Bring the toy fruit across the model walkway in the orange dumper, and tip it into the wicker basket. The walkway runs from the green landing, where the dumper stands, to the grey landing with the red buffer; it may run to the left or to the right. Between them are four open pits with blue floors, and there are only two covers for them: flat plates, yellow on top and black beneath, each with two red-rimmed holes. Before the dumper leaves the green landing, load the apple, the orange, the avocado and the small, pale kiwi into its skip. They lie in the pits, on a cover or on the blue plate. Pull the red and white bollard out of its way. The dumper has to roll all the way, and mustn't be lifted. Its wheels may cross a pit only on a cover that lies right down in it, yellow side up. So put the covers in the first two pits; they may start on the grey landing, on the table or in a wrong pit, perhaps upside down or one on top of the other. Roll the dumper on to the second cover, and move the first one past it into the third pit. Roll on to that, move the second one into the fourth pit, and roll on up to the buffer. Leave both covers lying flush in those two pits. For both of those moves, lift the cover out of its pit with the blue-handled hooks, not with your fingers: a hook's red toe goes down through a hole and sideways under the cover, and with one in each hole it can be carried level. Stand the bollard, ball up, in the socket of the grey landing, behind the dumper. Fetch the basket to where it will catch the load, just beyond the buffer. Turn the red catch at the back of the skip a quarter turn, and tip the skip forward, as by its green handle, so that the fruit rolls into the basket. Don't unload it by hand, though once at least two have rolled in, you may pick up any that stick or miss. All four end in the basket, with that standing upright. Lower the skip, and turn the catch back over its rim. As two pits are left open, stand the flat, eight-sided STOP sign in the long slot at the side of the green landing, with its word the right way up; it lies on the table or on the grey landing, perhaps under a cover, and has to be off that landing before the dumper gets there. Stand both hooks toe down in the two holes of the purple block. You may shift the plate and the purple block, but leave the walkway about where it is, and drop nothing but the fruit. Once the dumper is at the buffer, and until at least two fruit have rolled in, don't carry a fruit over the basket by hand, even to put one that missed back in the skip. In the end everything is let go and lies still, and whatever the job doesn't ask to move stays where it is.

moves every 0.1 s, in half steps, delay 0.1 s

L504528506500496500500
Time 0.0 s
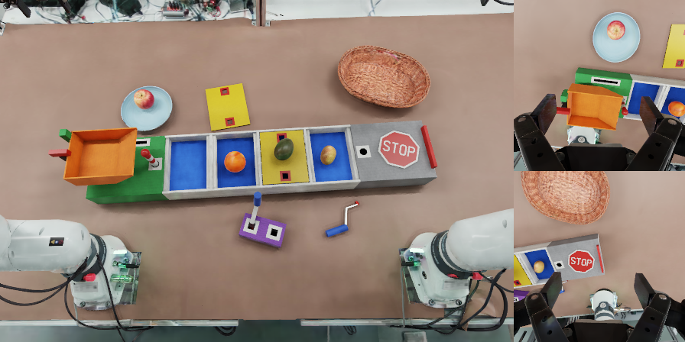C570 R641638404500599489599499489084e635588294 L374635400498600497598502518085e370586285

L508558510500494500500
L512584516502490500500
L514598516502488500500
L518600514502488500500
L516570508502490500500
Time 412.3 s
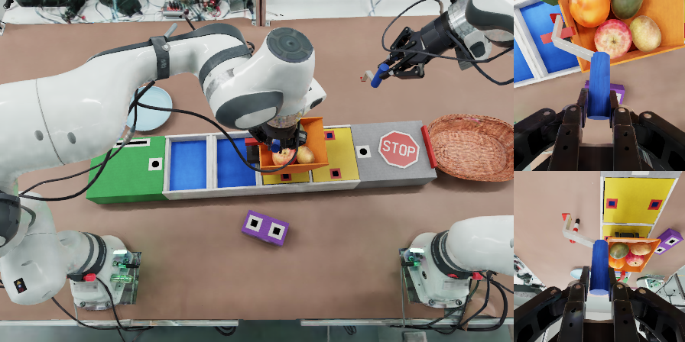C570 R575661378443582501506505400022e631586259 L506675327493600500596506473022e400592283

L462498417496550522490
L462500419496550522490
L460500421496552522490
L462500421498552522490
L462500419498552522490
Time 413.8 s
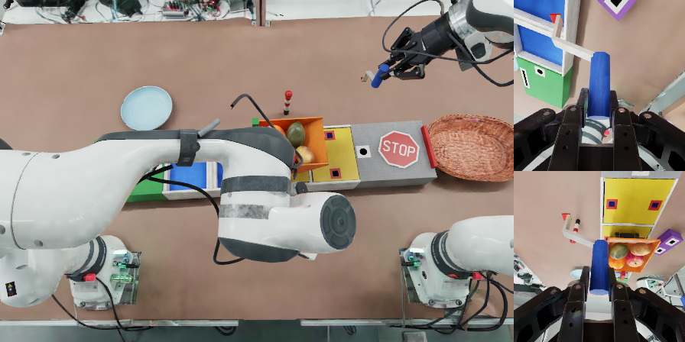C570 R575661377443582501506506400022e631586258 L485675279457588518523530407022e400591272

L496574488479544530490
L506592498477542531490
L514604500475542533490
L516606498473542533490
L520604496475540531490
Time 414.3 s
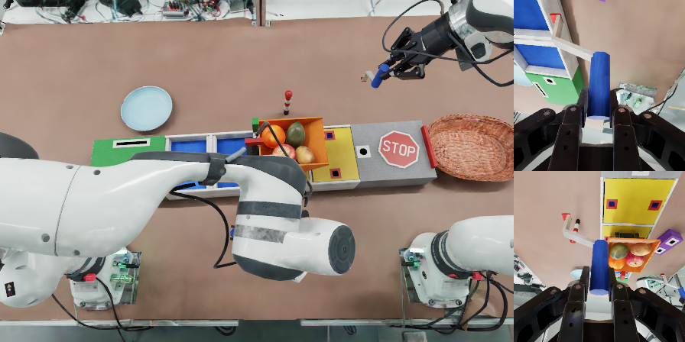C570 R575661377443582501506506400022e631586258 L481689279446581521491519402022e407594273

L524594495477534527490
L526570493484524520490
L526558493488516512490
L526548495490512508490
L524542495492510506490
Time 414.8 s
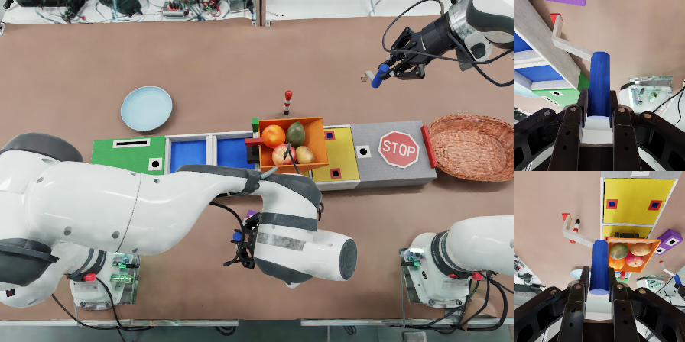C570 R575661377443582501506506400022e631586258 L481703279439576523475509404022e417600275

L524534495492508502490
L526534495494504500490
L524534495
L524534495
L522536494
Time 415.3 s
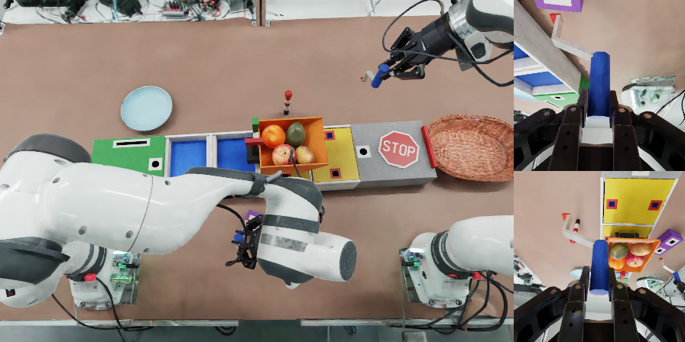C570 R575661377443582501506506400022e631586258 L481706279438575523473507404022e419601275

L520538496
L520540496
L518534496
L518528496
L516522496
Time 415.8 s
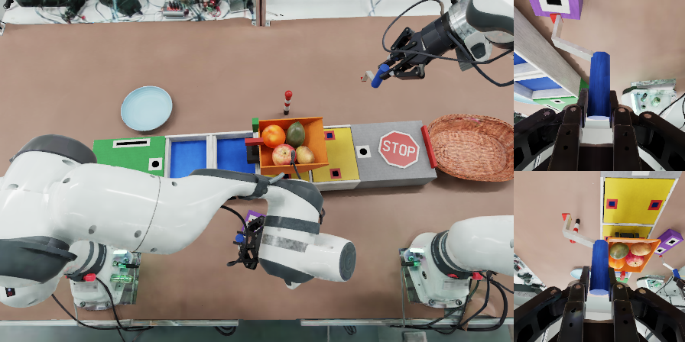C570 R575661377443582501506506400022e631586258 L482709279438575523472506404022e421603276

L516520496
L516518496
L516518496
L516518496
L516518496
L514516496
L512512498
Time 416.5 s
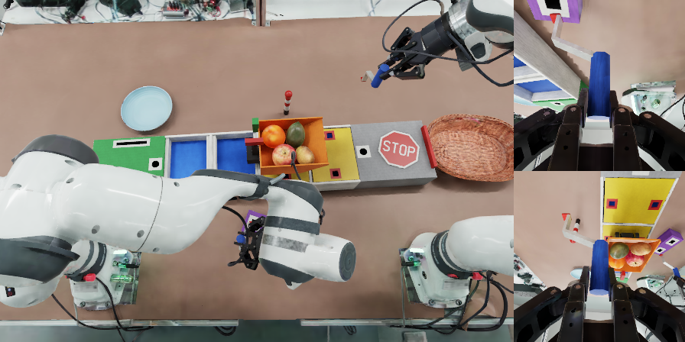C570 R575661377443582501506506400022e631586258 L483711278439576522472506404022e421603276

L510506498
L508502498
L506498498
L502496500
L498496500
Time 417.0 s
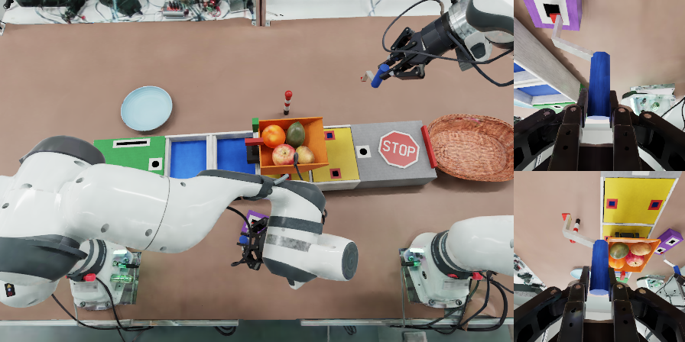C570 R575661377443582501506506400022e631586258 L484712278439576522472505404022e423604276

L496496500
L496496500
L496496500
L496496500
L494496500
L494496500
L494496500
L494496502
L494496502
L494496502
L494496502
L494496502
L498502508502508504490
L500510516502514508490
L500520514502514508490
L502528508500510506490
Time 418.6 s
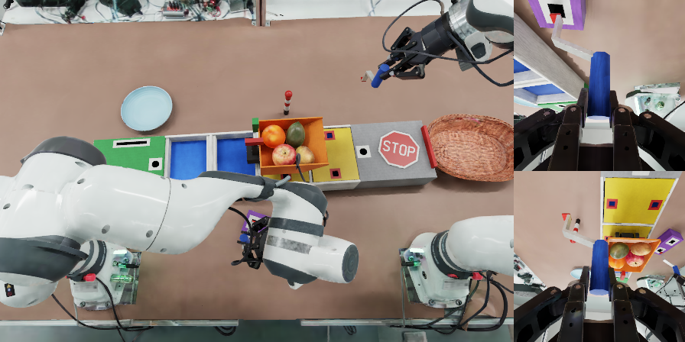C570 R575661377443582501506506400022e631586258 L484713280439575526468506405022e424605276

L502532504498506504490
L504532502
L508532500
L508534500498502498490
L504536498502502498490
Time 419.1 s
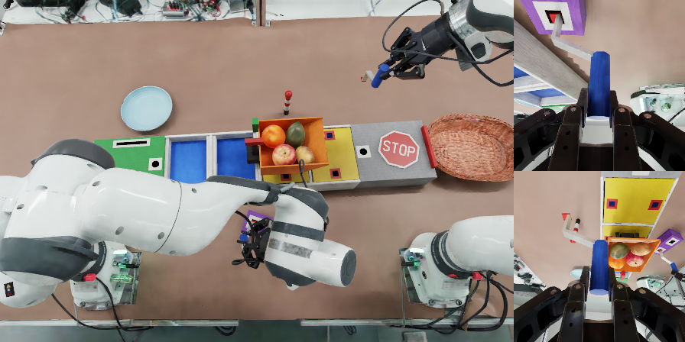C570 R575661377443582501506506400022e631586258 L484717280438573527466506406022e426607276

L504534496
L502532494506500496490
L502528492508500494490
L500528492510498494490
L498526494510498494490
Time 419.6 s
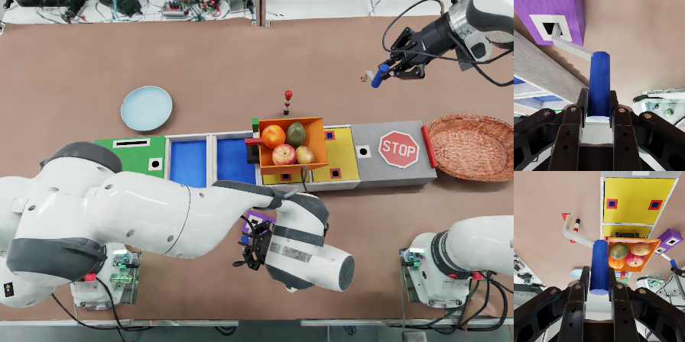C570 R575661377443582501506506400022e631586258 L484722280438573530464508407022e428609276

L496526494508496494490
L498520496506496494490
L498516498504496494490
L498512498502496496490
L498510500
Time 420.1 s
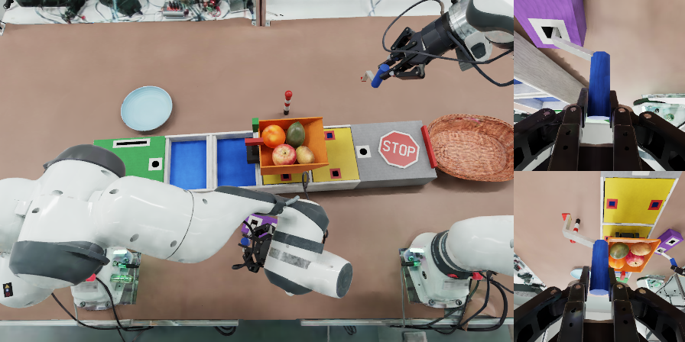C570 R575661377443582501506506400022e631586258 L484724279439573532464511407022e428610275

L498510500
L498510500
L498510498
L498510498
L498508498
L498506498
L498502498
hold
L498500498500500498528
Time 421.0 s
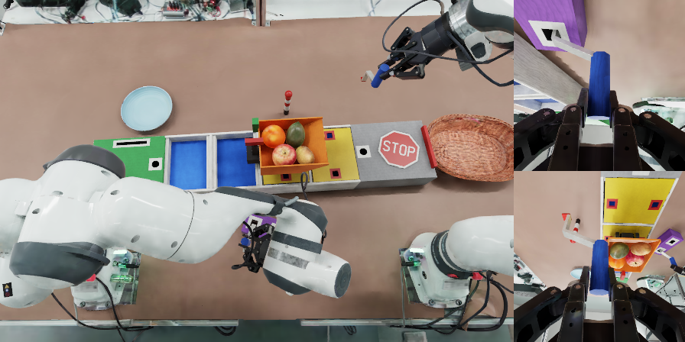C570 R575661377443582501506506400022e631586258 L484725279440573532466512407022e429610275

L498500498500500498528
L498500500500500498528
L496496500500500500519
L496494500500500500506
L496494500
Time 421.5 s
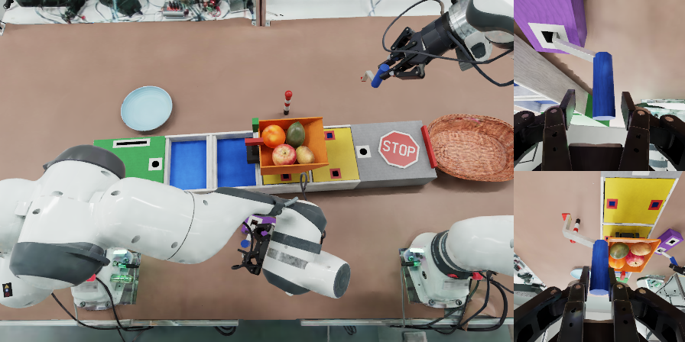C570 R575661377443582501506506400022e631586258 L484726279440573532466512407050e428610275

L496494500
L496494500
L496492500
L496492500
L496492500
L496492500
L496492500
L496492500
L496492500
L496494500
L496494500
L498496498
L498498498
hold
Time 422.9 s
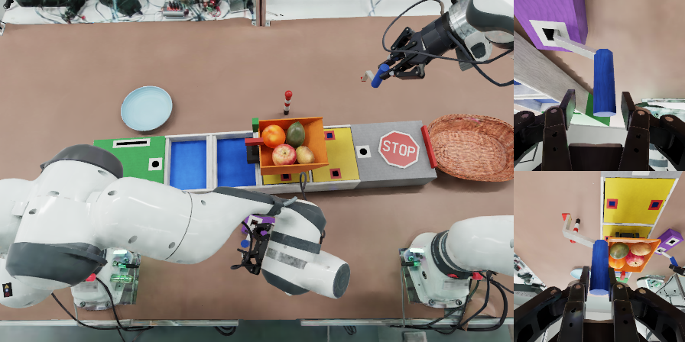C570 R575661377443582501506506400022e631587258 L484725279440574532466513407050e428609275

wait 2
R487500474500494498490 L514482490
R471500447502486498490 L530462483
R460500423502480496490 L541450477
R454500407502478496490 L547444473
R454502399504476494490 L547448471
R470504419504482496490 L534466479
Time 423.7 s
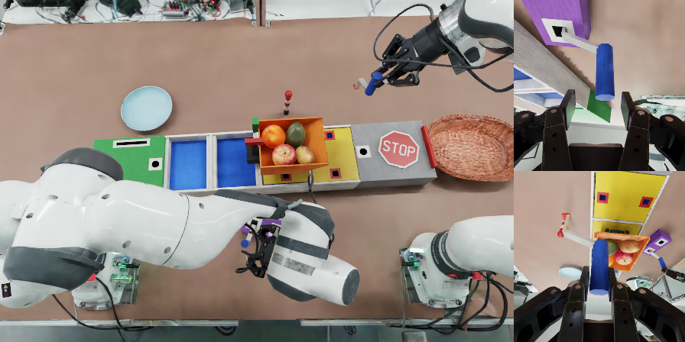C570 R568660367445584495517505402022e631587254 L489717276442574534465515407050e428609273

R472506419504482496490 L522472493496496502500
R472508415504482496490 L512474506494494502500
R466510407502478496490 L506468516494492500500
R474510423504484496490 L504472516494494500500
R472508421504482496490 L483472534496490496500
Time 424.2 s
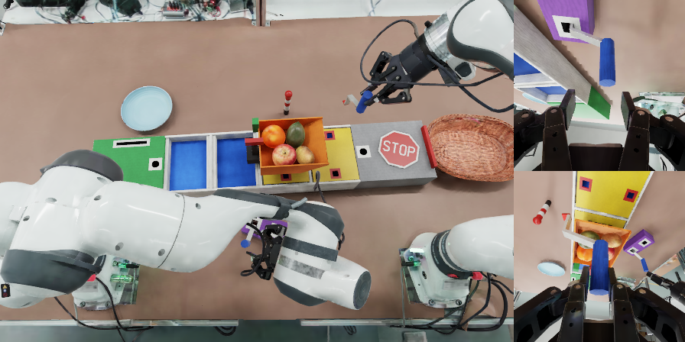C570 R561660354449585489530505405022e632589247 L492711277442575533468516407050e426608273

R472506417504482498490 L465474549496488494500
R466506407502478498490 L445474565496486490500
R474506425502484498490 L451482553496490492500
R474506421502482498490 L447482557496490490500
R470506417502482498490 L445482557496490488500
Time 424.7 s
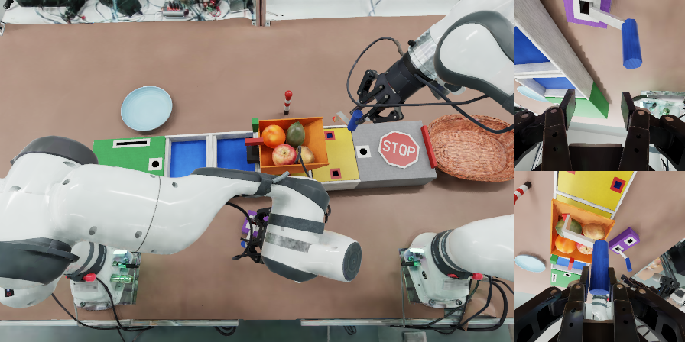C570 R554660342452586483541505409022e633591242 L486707287443577529476518405050e419601275

R464506409502478500490 L441484563496488486500
R474506427502484500490 L453488549496492488500
R476506425502484500490 L449484553496492488500
R474506419502482500490 L449482555496492488500
R468506409502478500490 L445480563496490486500
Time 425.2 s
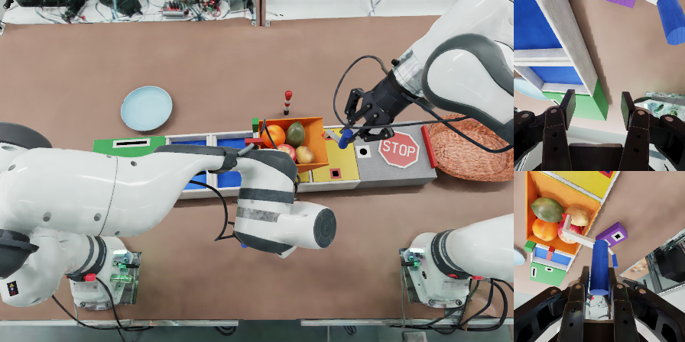C570 R547660329456587478552504415022e635592238 L477703297447581526485521403050e407594276

R476506427502484502490 L457486549494494488500
R476504425502482502490 L453484551494494488500
R476504423502482502490 L451482555494494488500
R470504413500478502490 L447480563496492486500
R478504429500484502490 L459484549496494488500
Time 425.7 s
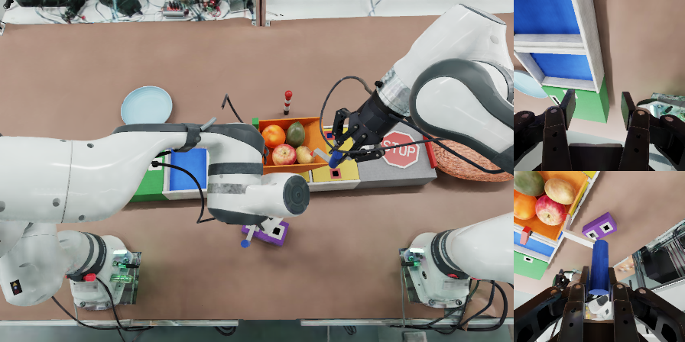C570 R540660315459587472563504422022e638593236 L467700308451584523494523403050e396589276

R476510427500482502490 L457482551496494488500
R474514425500480502490 L455480553496494486500
R468520415500476502490 L451478561496492484500
R478518433500480502490 L461482549496494488500
R479534440500478502490 L457480551496494488500
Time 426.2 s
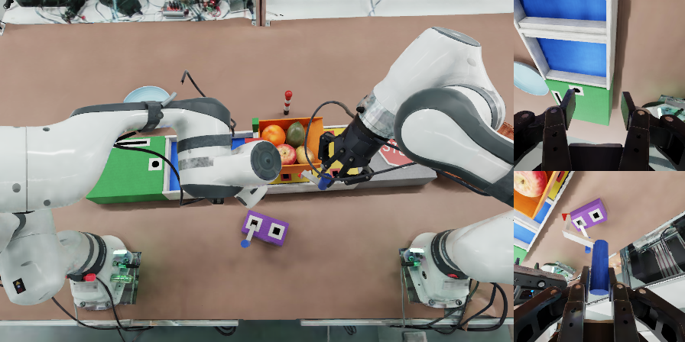C570 R533662301464587466573504431022e639594236 L458697319456588520503524403050e385586274

R479548444498476504490 L457478555496494486500
R473562439496472504490 L453478563496492484500
R477554455496480504490 L463482551496496488500
R477568465496480504490 L459478551498494488500
R479578472494478506490 L455476553498494486500
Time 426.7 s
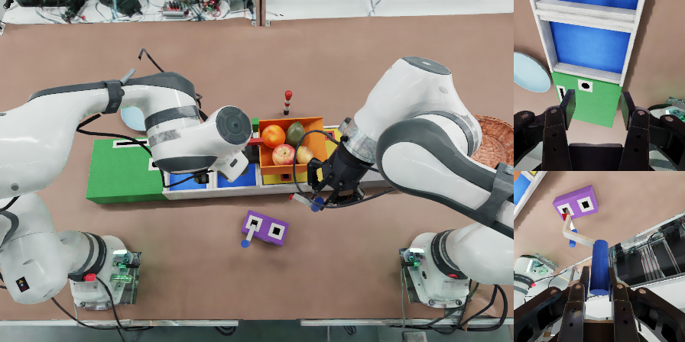C570 R530670291468586461582504442022e639593237 L450694330461590517512523403050e376585272

R477592471494476506490 L451474561498492484500
R483576478494482504490 L459478549498496488500
R482582480494482504490 L455476551498496488500
R482586480494480504490 L453474551498494486500
R483596478494478506490 L445470559498492486500
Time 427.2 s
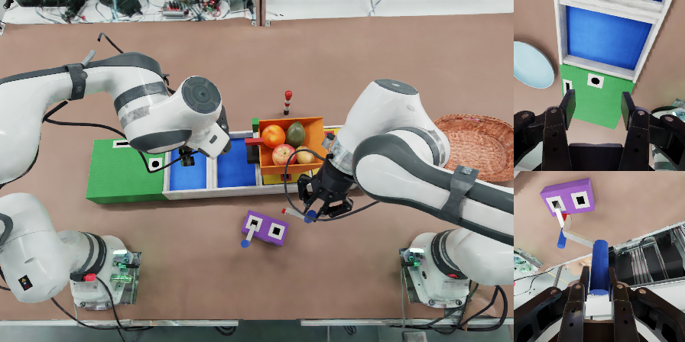C570 R527683287472585455588505453022e636590244 L441690339466593515521522405050e369585269

R486580482494482504490 L457474547498494488500
R488576484494484504490 L451472547498494488500
R488572486494486502490 L449470547500494486500
R488578484496486504490 L441468553498492486500
R490564484496490502490 L453472543498496488500
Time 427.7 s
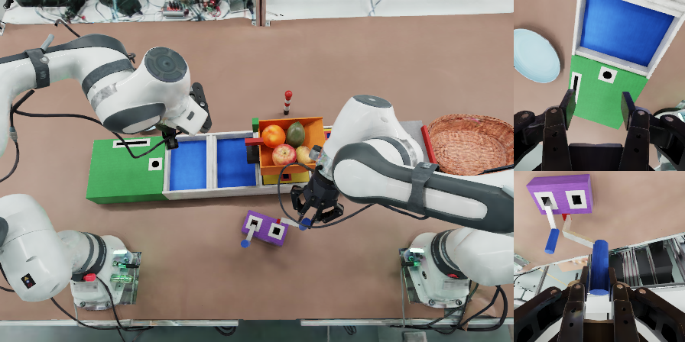C570 R526695285475583450593506463022e630588253 L430686348472595512530520407050e363585266

R492558486498492502490 L447470543498494488500
R494552490 L445468543498492488500
R496552490 L437464547498490486500
R498544490 L451470537498494488500e487504474
R500546490 L445468537498494488500e487504472
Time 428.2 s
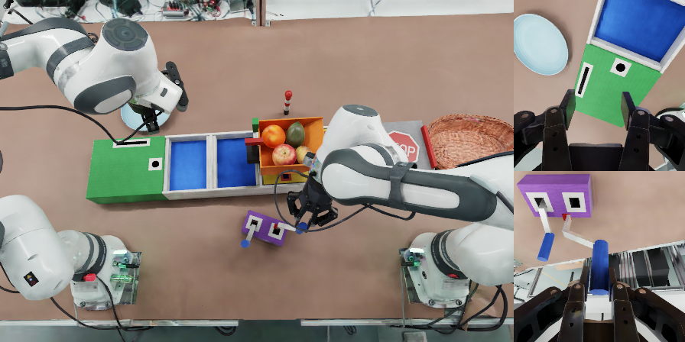C570 R525703284476582449594506466022e626587259 L419682356478597509539517409050e357586263

R500548492 L441464537500492488500
R498552492500498500490 L431460542500490488500
R500546492 L447468533498494490500
R498536492 L443464533498494490500
R498526492 L439460535498492490500
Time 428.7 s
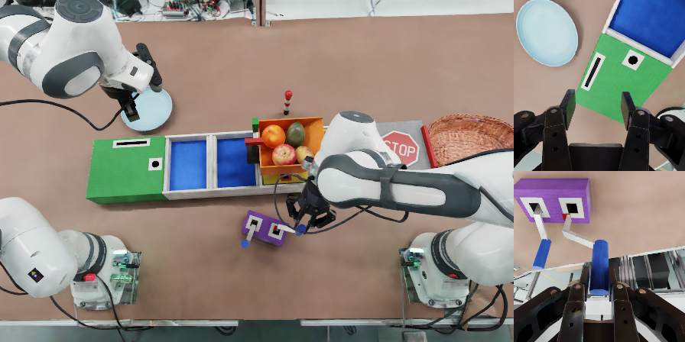C570 R525708284477582448594505466022e624586262 L407677361483598507547514413050e354587260

R498518494 L429454540496490488500
R498514494 L445460533496494492500
R498514494 L439456535496494492500
R498514494 L437454535496492492500
R498514494 L427450540496490490500
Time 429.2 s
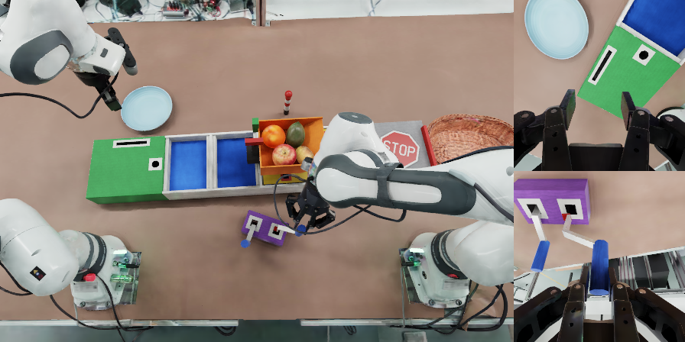C570 R525709284477582448594505466022e624586263 L396673367489599505554510416050e351588258

R498514494 L441456533496492492500
R498514494 L437454533496492492500
R500514494 L439454533496492494500
R502510494 L439454533496492494500
R502506498 L443456533496494494500
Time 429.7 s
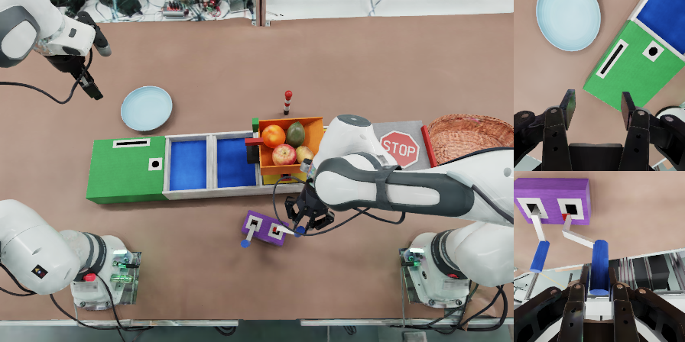C570 R524710283477583449594506467022e623586264 L384668372495600503561505421050e350588258

L459464527496496496500
R502500504 L465470525
R502500504 L471472523496498498500
L473474523
L473476525
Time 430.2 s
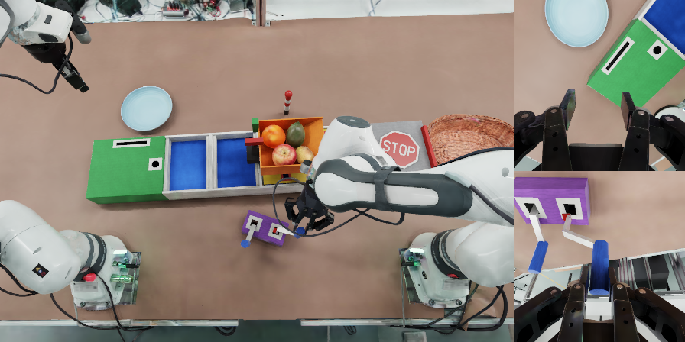C570 R524711283477583449594506467022e623586264 L378665374500600502565502424050e349588258

L473478525496500500500
L475480525
L475480525496500502500
L475480525
L481482524
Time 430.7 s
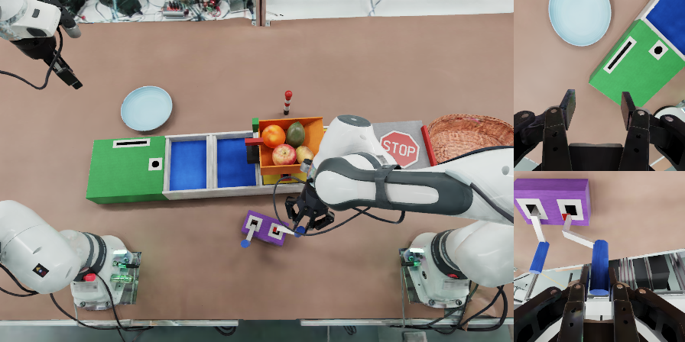C570 R524711283476582448594506466022e623586265 L375663375502600502566501425050e349588258

L485484524
L490488522496502504500
L492488522496502504500
L492490522496502504500
L492488522496502504500
L492488522496502504500
L492488522496502504500
L492488522496502504500
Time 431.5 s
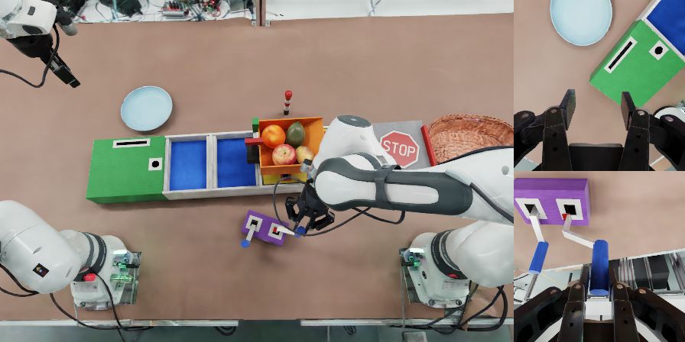C570 R525711283477582448594506467022e623586265 L374662376502600502567500426050e349588258

L492490520496504506500
L492490520496502506500
L494492518496502504500
L494492516
L494492516
